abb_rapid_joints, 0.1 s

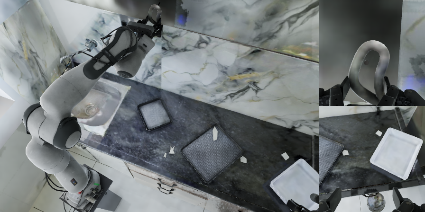R joints -2 -65 -9 -162 -6 127 -6, 348 -526 599, 50 -1 -87, -1 -100 1, 89. L joints -16 3 13 -91 131 165 -135, 774 412 893, 98 14 11, 13 -99 4, 63. Camera 15 -30 1534, 44 24 -86, 48 -88 0
T_ROB_R: MoveAbsJ [-2.0,-65.1,-9.3,-162.4,-6.1,127.1,-6.2], vmax, fine, tool0;
T_ROB_R: g_MoveTo 89.2;
T_ROB_L: MoveAbsJ [-16.0,3.3,13.0,-90.9,131.5,165.5,-134.5], vmax, fine, tool0;
T_ROB_L: g_MoveTo 63.3;

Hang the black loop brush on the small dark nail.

T_ROB_L: MoveAbsJ [-15.8,3.9,13.0,-89.1,132.4,164.4,-137.3], vmax, fine, tool0;
T_ROB_L: g_MoveTo 23.3;
